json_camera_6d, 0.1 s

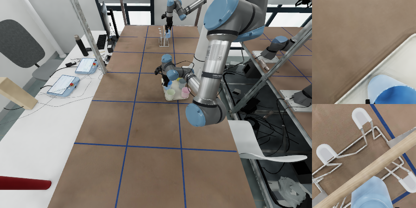R 165 -960 1614, 0 58 81, 58 -66 47, 71. L 98 -174 1148, 7 50 86, 53 -75 39, 3. Camera 914, -1 -58 -82
{"right": {"position": [0.165, -0.960, 1.614], "rotation": [-0.814, -0.471, 0.339, 0.580, -0.665, 0.470], "gripper": 0.071}, "left": {"position": [0.098, -0.174, 1.148], "rotation": [-0.843, -0.434, 0.318, 0.533, -0.750, 0.391], "gripper": 0.003}}

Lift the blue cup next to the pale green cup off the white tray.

{"right": {"position": [0.165, -0.968, 1.604], "rotation": [-0.814, -0.471, 0.339, 0.581, -0.665, 0.469], "gripper": 0.071}, "left": {"position": [0.097, -0.184, 1.132], "rotation": [-0.843, -0.433, 0.318, 0.533, -0.749, 0.393], "gripper": 0.000}}
